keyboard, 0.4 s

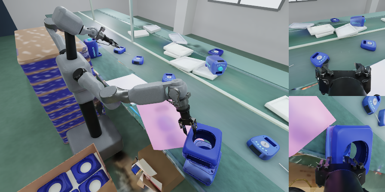R 263 709 501, 33 89 -31, 79 -44 -42, 43. L -282 625 1605, 76 60 25, 31 1 -95, 87. Camera 936, 0 64 77, 100 0 0

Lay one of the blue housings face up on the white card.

R> a31 r13 w46 i4 q1 j1 x43 L> d22 f8 s8 i12 e12 j3 x9
